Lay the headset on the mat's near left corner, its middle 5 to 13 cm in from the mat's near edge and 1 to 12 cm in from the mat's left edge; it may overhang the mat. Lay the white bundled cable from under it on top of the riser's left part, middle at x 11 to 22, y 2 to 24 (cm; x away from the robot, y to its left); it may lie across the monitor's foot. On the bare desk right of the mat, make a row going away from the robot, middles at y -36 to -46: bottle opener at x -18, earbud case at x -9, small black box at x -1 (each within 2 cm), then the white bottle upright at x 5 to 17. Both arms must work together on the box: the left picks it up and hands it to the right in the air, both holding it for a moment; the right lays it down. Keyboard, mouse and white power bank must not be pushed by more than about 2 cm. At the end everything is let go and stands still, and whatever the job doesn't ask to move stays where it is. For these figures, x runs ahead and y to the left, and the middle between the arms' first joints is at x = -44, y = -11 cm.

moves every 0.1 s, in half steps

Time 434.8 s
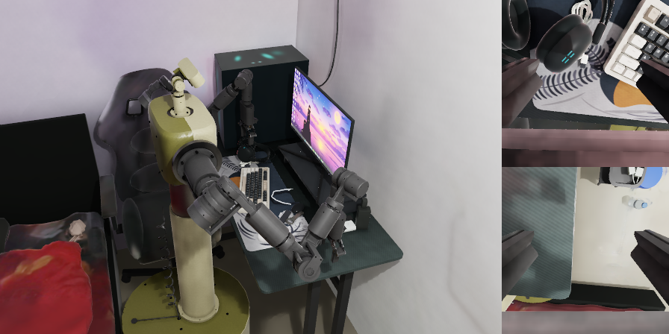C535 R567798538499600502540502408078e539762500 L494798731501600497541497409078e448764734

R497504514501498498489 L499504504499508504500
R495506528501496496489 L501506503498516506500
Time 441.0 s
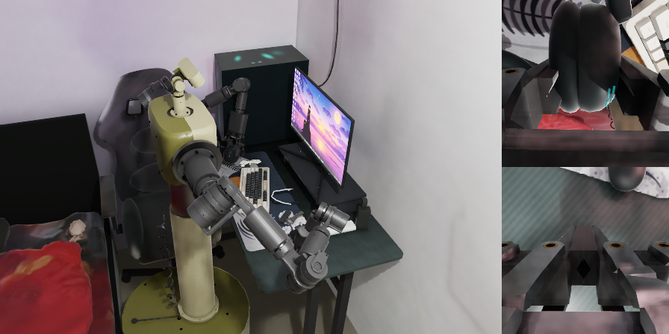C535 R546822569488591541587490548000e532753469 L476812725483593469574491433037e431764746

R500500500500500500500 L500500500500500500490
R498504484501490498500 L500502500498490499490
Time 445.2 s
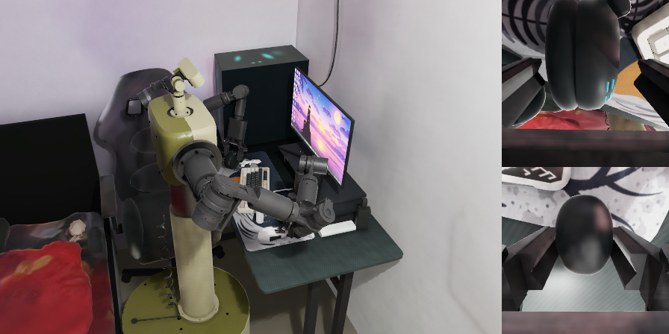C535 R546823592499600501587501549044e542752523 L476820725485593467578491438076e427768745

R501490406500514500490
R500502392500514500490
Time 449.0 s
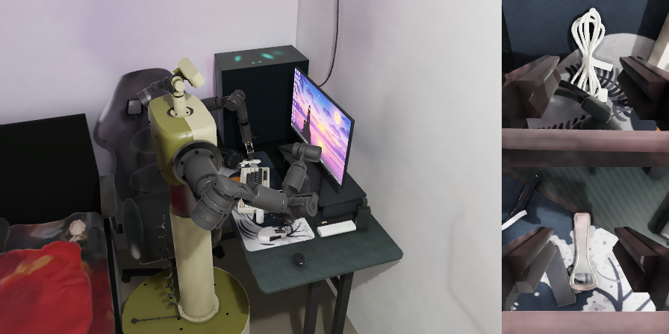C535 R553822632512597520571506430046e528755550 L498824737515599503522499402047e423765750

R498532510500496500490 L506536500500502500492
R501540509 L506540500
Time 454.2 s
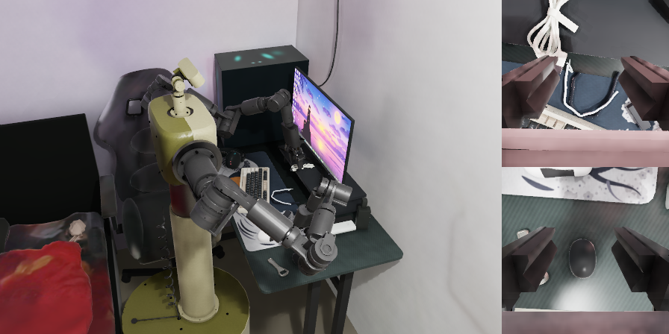C535 R547805573486592535594501533050e542744478 L550796674519598494547485413054e477744703

R578444537516526502500 L476498430472456528500e520456476
R552460525510518502500 L480504442476466523500
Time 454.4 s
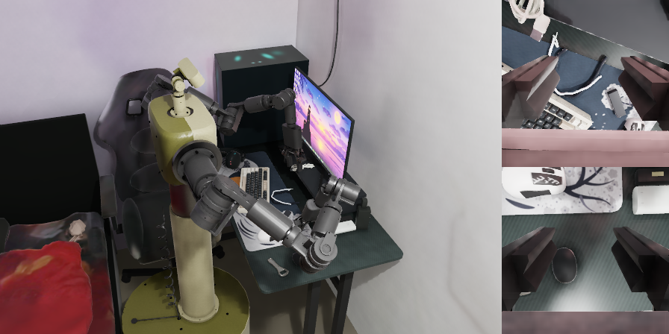C535 R555800576489590542597501525050e543743478 L548796668511599487562483424054e479740701

R530476516506510500500 L484510455483474517500
R514488508 L480530442479468520500
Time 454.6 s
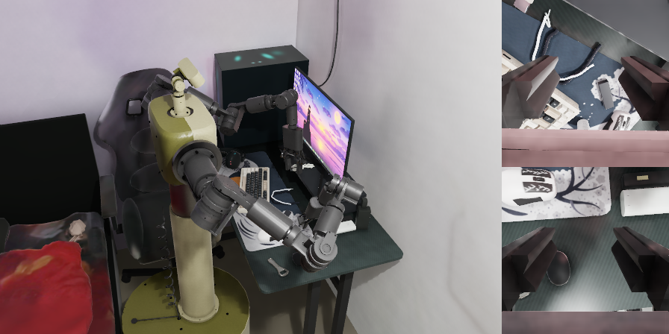C535 R558798577490590543598500522050e543743478 L546797662507598481572482433054e480739698

R504498501 L474552429475462525500e499510493
L474570425473460526500e493522501
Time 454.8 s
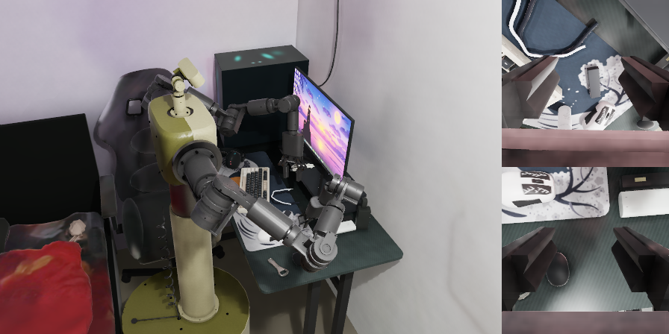C535 R558798578490589544598500521050e543743478 L545801656502596474580482443054e480740697

L472580424470458527500
L474578431474460526500
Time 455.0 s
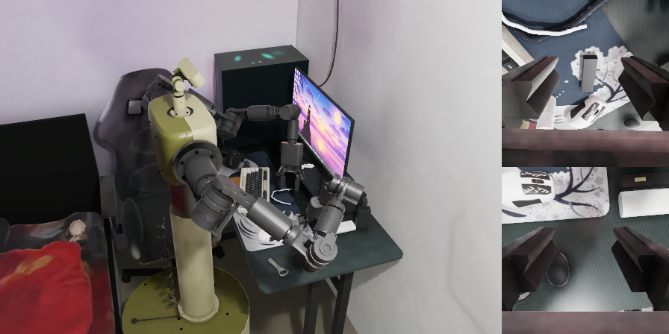C535 R558798578490589544598500521050e543743478 L542810649498593464590486459054e478744697

L476572437475462525500
L484550455483474517500e487524510
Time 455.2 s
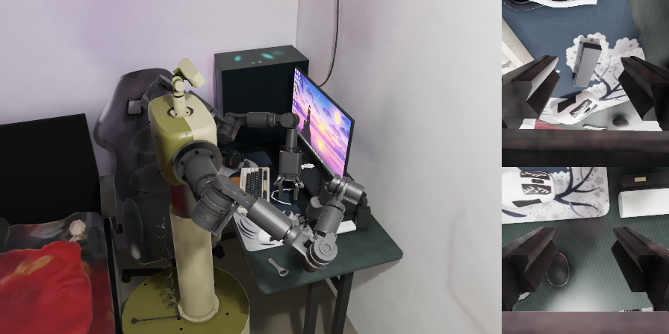C535 R558798578490589544598500521050e543743478 L539820640495588453597493476054e476749695

L489530474489486511500e495508517
L496514490496494505500
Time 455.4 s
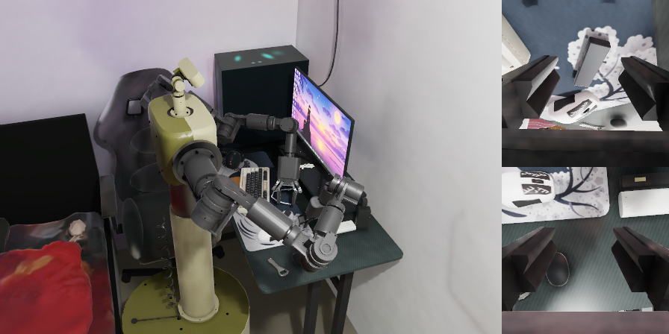C535 R558798578490589544598500521050e543743478 L538822638494587450598495480054e475750696

L499504497
hold
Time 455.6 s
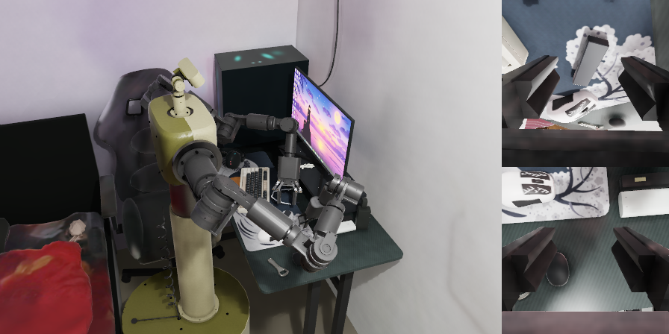C535 R558798578490589544598500521050e543743478 L538822638494586450598495480054e476750696

hold
L503510493500502500500
L504520484500506500500
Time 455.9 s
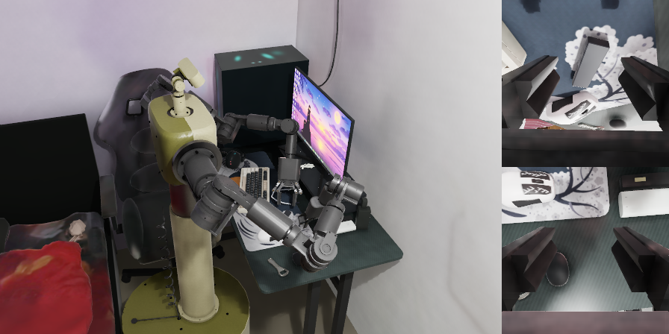C535 R558798578490589544598500521050e543743478 L538824637493586450598496479054e476749695

L502526479
L501530477
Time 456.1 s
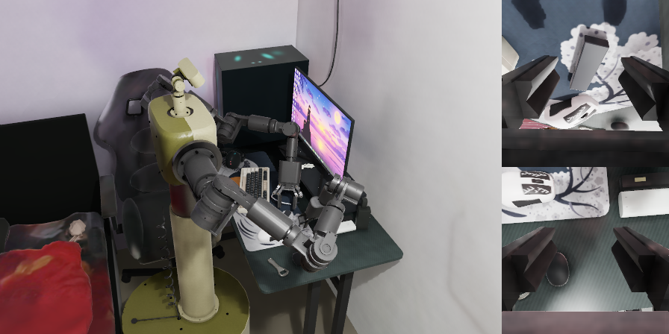C535 R558798578490589544598500521050e543743478 L538827635493586450597495478054e477748693

L498528482e507488499
L498524484e507486503
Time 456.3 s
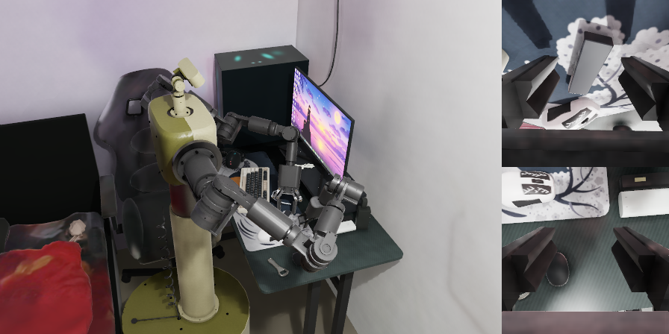C535 R558798578490589544598500521050e543743478 L538830632493586450597495478054e477747692

L497514492500502500460
L501502498500502500460
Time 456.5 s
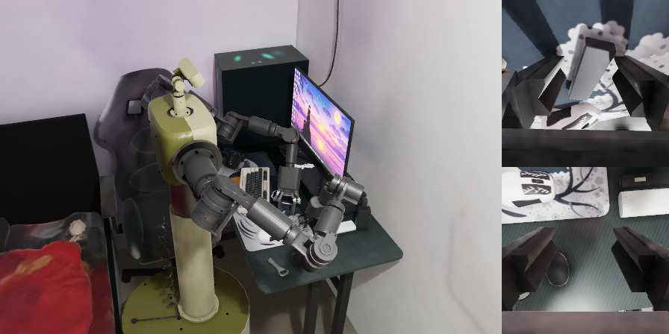C535 R558798578490589544598500521050e543743478 L537831632492586450597496477034e478746692

L502500501500500500460
L500500500500500500476
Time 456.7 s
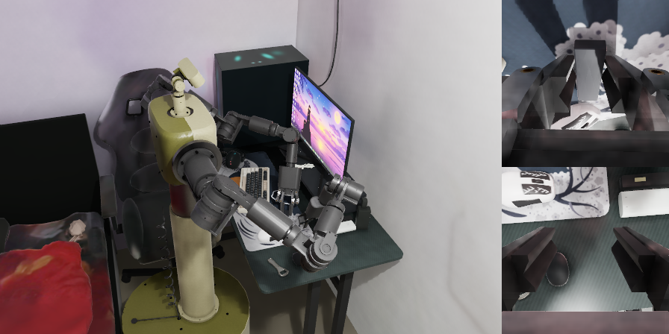C535 R558798578490589544598500521050e543743478 L538831632492587450597496477024e478746692

L500500500500500500476
L500500500500500500476e503496510
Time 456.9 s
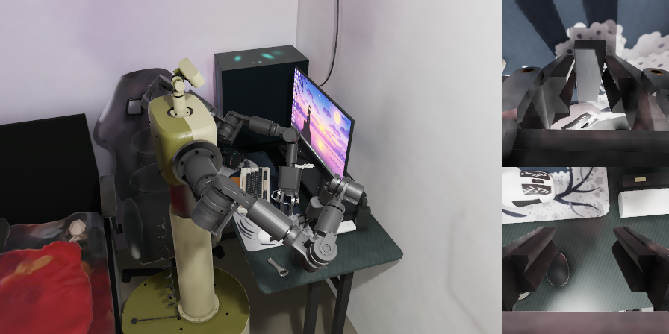C535 R558798578490589544598500521050e543743478 L538831632492586450597495477024e478745692

Le503496510
hold
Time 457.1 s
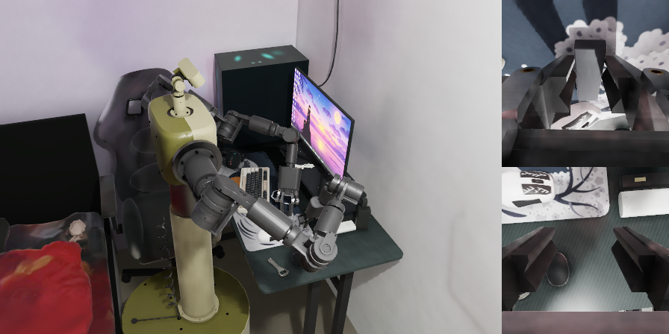C535 R558798578490589544598500521050e543743478 L538831632492586450597495477024e478745693

hold
hold
